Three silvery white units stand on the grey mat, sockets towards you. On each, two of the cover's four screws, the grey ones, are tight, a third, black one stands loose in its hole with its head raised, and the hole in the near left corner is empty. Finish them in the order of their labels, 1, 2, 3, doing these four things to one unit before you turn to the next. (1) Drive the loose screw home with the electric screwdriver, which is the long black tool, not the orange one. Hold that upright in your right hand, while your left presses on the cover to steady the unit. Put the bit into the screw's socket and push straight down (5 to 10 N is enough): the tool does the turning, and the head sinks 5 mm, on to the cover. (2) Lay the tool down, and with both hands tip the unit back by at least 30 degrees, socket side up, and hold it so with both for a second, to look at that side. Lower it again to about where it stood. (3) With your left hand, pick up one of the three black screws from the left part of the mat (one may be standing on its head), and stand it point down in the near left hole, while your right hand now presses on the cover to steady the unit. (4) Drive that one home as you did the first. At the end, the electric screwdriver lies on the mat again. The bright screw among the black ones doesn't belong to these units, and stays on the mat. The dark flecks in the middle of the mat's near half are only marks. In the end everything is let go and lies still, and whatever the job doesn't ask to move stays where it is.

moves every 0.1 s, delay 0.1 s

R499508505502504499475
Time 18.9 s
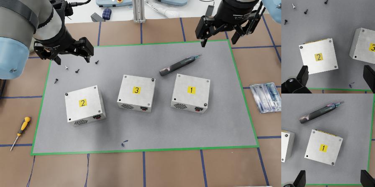C566 R554613340503600501600497506088 L443621333498599512600501506088

R498517510504507498475
R496538522508517496475
R494557532512525494490
R492577543516534492483
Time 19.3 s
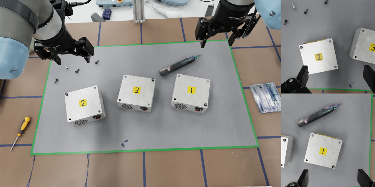C566 R554618344505600505600495497066 L443621333498599512600501506088

R490591550519540490500
R489600555521544489500
R489605558522546489500
R488607559523547489500
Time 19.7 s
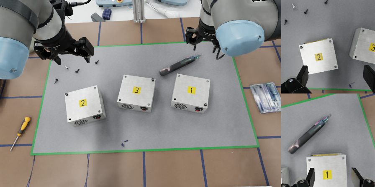C566 R552640356517597517592490463063 L443621333498599512600501506088

R488608559523548489500
R488607557523547489500
R489606556523546489500
R490595549520540490500
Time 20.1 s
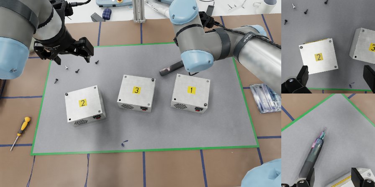C566 R549666371535591524569492429063 L443621333498599512600501506088

R492587541517533492500
R494570528512523494500
R496556518508514496500
R497537510504508498500
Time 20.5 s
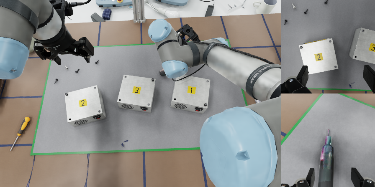C566 R547686380547585525548499412063 L443621333498599512600501506088

R498523505502504499500
R499512502
R499506501
R499503501
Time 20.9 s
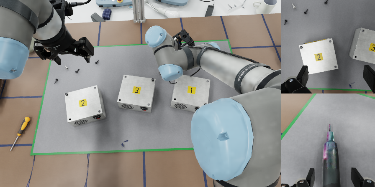C566 R547691381548584524545500411063 L443621333498599512600501506088

hold
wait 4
R500505500
R501510500
R501516500
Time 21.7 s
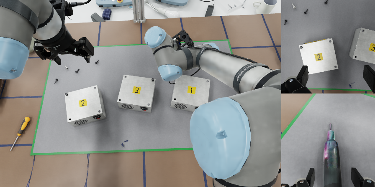C566 R547692381549584525545500411063 L443621333498599512600501506088

R501521499
R501523499
R501523499
R501517499
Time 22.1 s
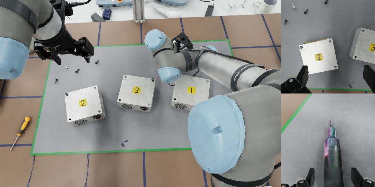C566 R547696381548584525545500411063 L443621333498599512600501506088

R501512499
R501507499
R501504499
R501502499
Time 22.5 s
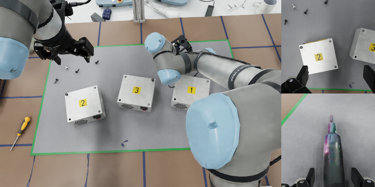C566 R547699381549584525545500411063 L443621333498599512600501506088

hold
hold
hold
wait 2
R500499500500499500460 L505503500501502499460
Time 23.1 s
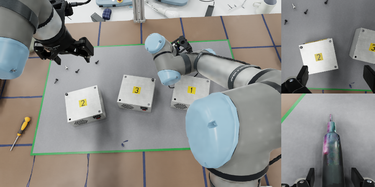C566 R547700381549584524545500411063 L443621333498599512600501506088

R500499500500499500460 L510506501502504498460
R500498500501499500460 L523512502505510496460
R500496501 L534517502507514494490
R500485500501500501460 L549525503510521492461
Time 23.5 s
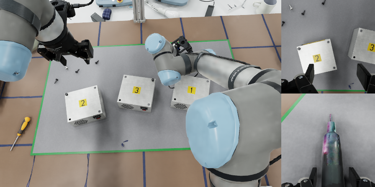C566 R547700381548584525546500411049 L445622333500599514600499503063

R500474498500500501460 L561532504512526490477
R502453491498502507465 L571537504514530488484
R503434483497503511465 L577541504516533487484
R505417474495504517465 L581543504516534486500
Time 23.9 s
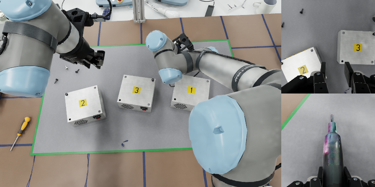C566 R547694380547585525546500411035 L458629335512597522598492483033

R506405467495505522490 L582544503517535486500
R507399461493506526490 L583544503517536485500
R508396456493507528490 L584544503517536485500
R510399446491508534490 L584544503517536485500
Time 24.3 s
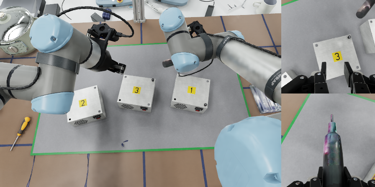C566 R549670372530594518541504409035 L480641336533590530586485451032

R511403437490509539490 L584544502517536486500
R513419426488510545490 L584545502517536486500
R514434417487512551490 L583545502517536486500
R515455410486513554490 L583545501517535486500
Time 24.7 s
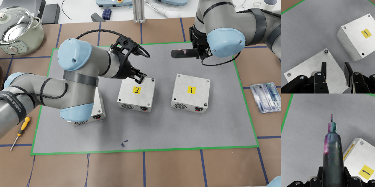C566 R552650359503600509533508406035 L498650337550582529568484428032

R515470407486513557490 L583545501517535485500
R515482410486514557490 L581544501516535486500
R514488413487514557490 L579541502516534486500
R512491428488513553490 L572538502515531487500
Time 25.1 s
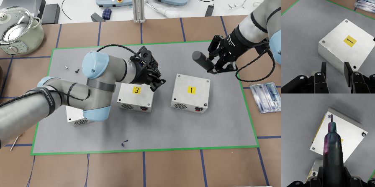C566 R557642334454589497518507402035 L520662338569570521539490408032

R510493440489513548490 L566535501514528488500
R507497457491511540490 L552533501511522491500
R505502469493509532490 L540532500508517493500
R503510481495506522490 L526529500505511495500
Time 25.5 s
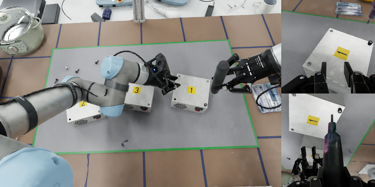C566 R559641320424564496507502400035 L535671338578561512517497402032

R502516489497504514490 L516526500503507497500
R501515495498502508490 L509518500502504498500
R500511498499501504490 L505512500
R500507499 L503506500
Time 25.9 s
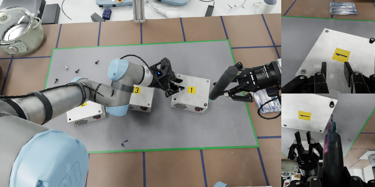C566 R559644317417556497504501400035 L538676338580559509512499401032

R500504500 L502503500
R500502500 L502501500
hold
hold
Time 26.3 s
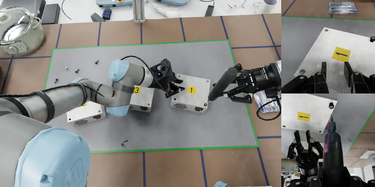C566 R559645317416555497504501400035 L539677338580559509511500401032

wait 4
R500504500 L499503500
R499509500 L499506500
R499512500 L499509500
R499514500 L500511500
R499514500 L500510500
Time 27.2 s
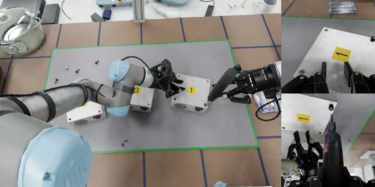C566 R559647317416555497504501400035 L539678339581559509511500401032

R499513500 L500509500
R499509500 L499507500
R499506500 L499505500
R500503500 L499503500
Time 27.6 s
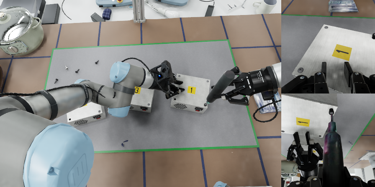C566 R559650317416555497504501400035 L539680339581559509511500401032

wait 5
R499501500
R499502500
R499503500
R500504500
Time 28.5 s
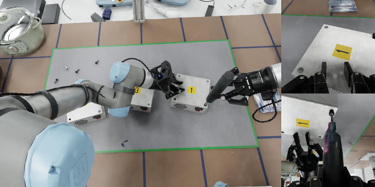C566 R559650317416555497504501400035 L539680339581558509511500401032

R500504500
R500503500
R500503500
R500503500
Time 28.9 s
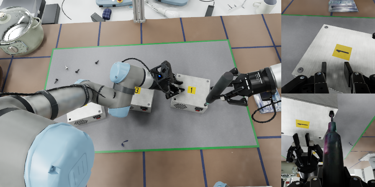C566 R559651317416555497504501400035 L539680339581558509511500401032

R500504500
R500504500
R500504500
R500504500
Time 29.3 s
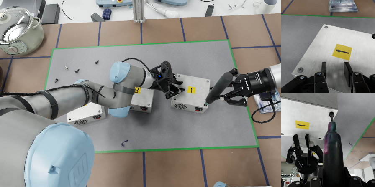C566 R559652317416555497504501400035 L539680339581558509511500401032

R500503500
R500502500
R500500500
hold
R500499500
R500498500
R500497499
R500497499
R501490500 L499499499
R502482500501500499490 L499497499
R506485503508497496490 L499493499
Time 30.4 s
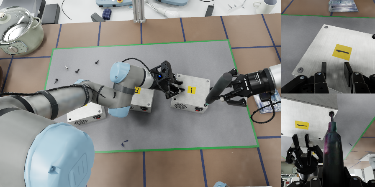C566 R559652317416555497504500400035 L539680339581558509511500401032

R511490506515495492490 L498489499500500501500
R521507511528489485490 L496487499501502503500
R529524515540485478490 L494486498503503504500
R537539518549479471490 L491489497504505506500
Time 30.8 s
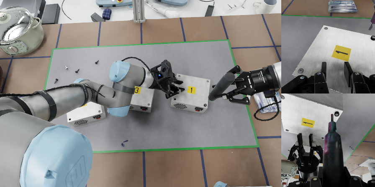C566 R561650318420560500509512401035 L539679338580559508510500401032

R543549522555475466490 L488492496505506508500
R547554523557470460490 L484495495507508510500
R549557525556467456490 L481497493507510512500
R550558525553464452490 L477498492508512514500
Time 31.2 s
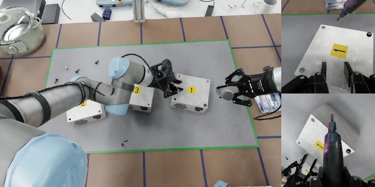C566 R572663323439577518540550423035 L536677337576565507504506400032

R550558525549462449490 L475499492509513515500
R550558524543461445490 L475500492508513515500
R549557524539460443490 L476500492508513514500
R546552522532463444490 L479501493507512513500
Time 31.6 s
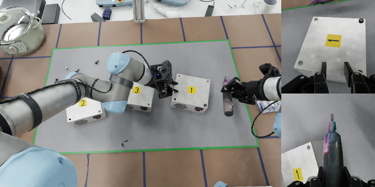C566 R583677329463586535576550458035 L531677335569572504494511401032

R542547520528466447490 L482501495507511512500
R534545516521472456490 L486502496506510510500
R527544512516478464490 L489503496505509509500
R518540507510486476490 L492503497504507507500
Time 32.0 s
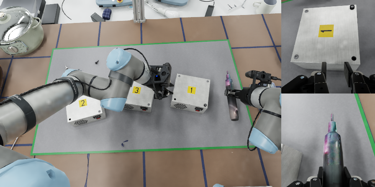C566 R594691335491585551599513496035 L526678334561579502482516403032

R511536504506491485490 L494502498503505505500
R505525502503495492490 L496501499502504503500
R503516501502498496490 L498500500501502502500
R501509501
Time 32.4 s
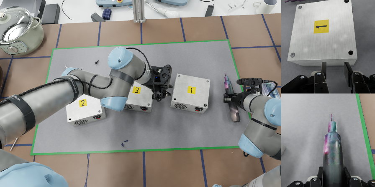C566 R596698336498584555600500504035 L525679333558581501477517404032

R501504501
hold
hold
hold
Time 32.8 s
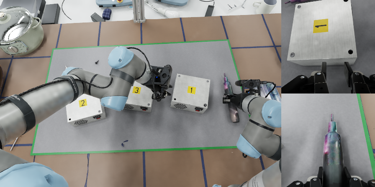C566 R597699336498583555600500504035 L525679333557582501477517404032

hold
hold
hold
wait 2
R500497500500500500520
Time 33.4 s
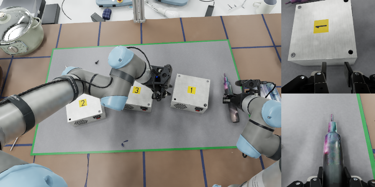C566 R597700336498583556600500504035 L525679334557582501477517404032

R500494500500500500520
R498480499500498500520
R497467498500495500520
R490455495500485499520
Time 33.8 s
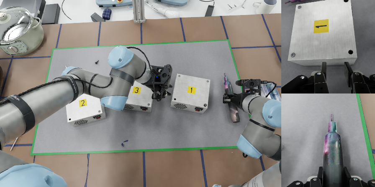C566 R596697336498583555600500504048 L525679334557582501477517404032

R484448491499475499506
R472449486501460498500
R463452481502448498500
R454463477506439498500
